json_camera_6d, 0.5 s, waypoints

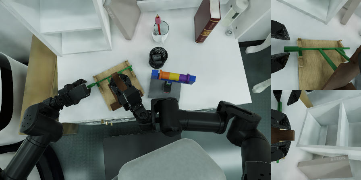R -84 -55 854, -47 -67 58, 86 -49 13, 28. L -236 -20 949, 32 -32 89, 43 89 16, 30. Camera 1003, 0 -20 -98
{"right": {"position": [-0.084, -0.055, 0.854], "rotation": [-0.195, -0.559, -0.806, 0.862, -0.490, 0.131], "gripper": 0.028}, "left": {"position": [-0.236, -0.020, 0.949], "rotation": [0.847, -0.330, -0.417, 0.427, 0.889, 0.163], "gripper": 0.030}}

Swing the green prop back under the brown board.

{"right": {"position": [-0.085, -0.053, 0.853], "rotation": [-0.197, -0.559, -0.806, 0.859, -0.494, 0.132], "gripper": 0.022}, "left": {"position": [-0.239, -0.016, 0.937], "rotation": [0.848, -0.331, -0.414, 0.426, 0.890, 0.161], "gripper": 0.030}}
